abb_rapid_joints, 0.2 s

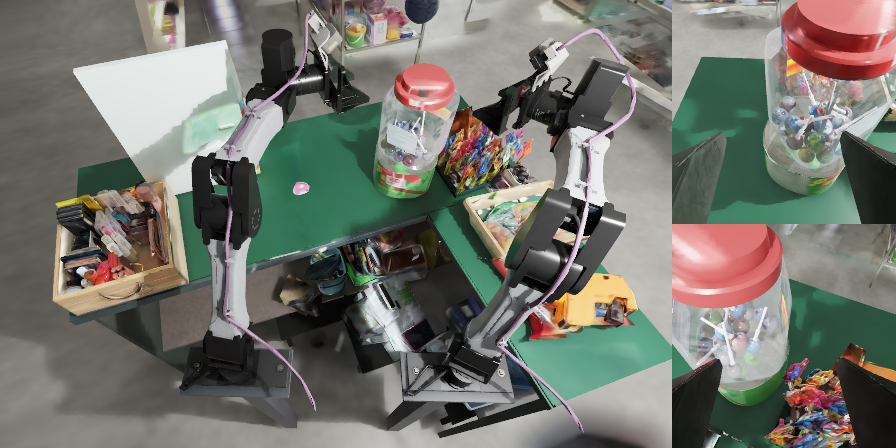R joints -26 104 95 -12 -67 -22, 484 -296 319, 73 67 -14, 68 -73 5, 87. L joints -10 125 117 2 59 4, 548 -11 309, 36 -93 -6, -93 -36 4, 86. Camera -169 15 834, 55 2 -84, 2 -100 -1
T_ROB_R: MoveAbsJ [-25.7,103.6,95.1,-12.1,-66.7,-22.2], vmax, fine, tool0;
T_ROB_R: g_MoveTo 86.6;
T_ROB_L: MoveAbsJ [-9.6,125.0,116.6,1.8,58.9,3.6], vmax, fine, tool0;
T_ROB_L: g_MoveTo 86.1;

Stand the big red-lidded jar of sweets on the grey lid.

Stop;
